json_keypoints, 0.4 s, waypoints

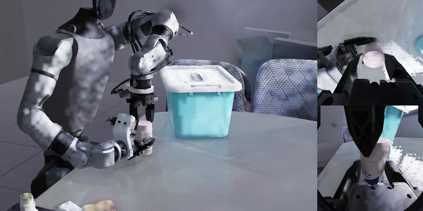R 192 -21 42, 21 98 -5, 98 -21 -1, 45. L 188 -23 86, 1 -1 -100, 42 91 -1, 45. Camera 612 -935 451, -36 88 -30, 92 38 0
{"right": {"points": [166.7, -137.8, 48.1, 160.1, -13.8, 41.8, 224.0, -27.7, 41.3]}, "left": {"points": [186.8, -21.9, 205.7, 201.2, 6.6, 85.5, 174.1, -52.5, 85.9]}}

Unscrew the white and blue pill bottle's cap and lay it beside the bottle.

{"right": {"points": [165.0, -137.9, 48.1, 180.4, -18.8, 40.2, 199.9, -23.0, 39.9]}, "left": {"points": [186.0, -22.2, 207.1, 182.1, -13.5, 87.0, 189.4, -32.1, 87.1]}}
